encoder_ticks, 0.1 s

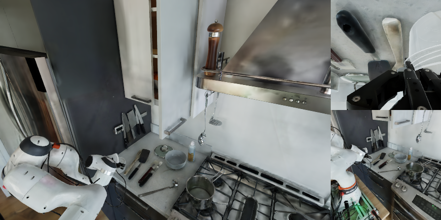R joints -61 -55 113 -150 -18 206 84, 407 360 67, 69 13 -71, -19 98 0, 7. Camera -64 -490 988, 67 60 -44, 66 -75 0
1355,1418,3331,340,1840,4392,3003,7

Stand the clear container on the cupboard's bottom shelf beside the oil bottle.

1374,1466,3288,332,1816,4364,2978,0
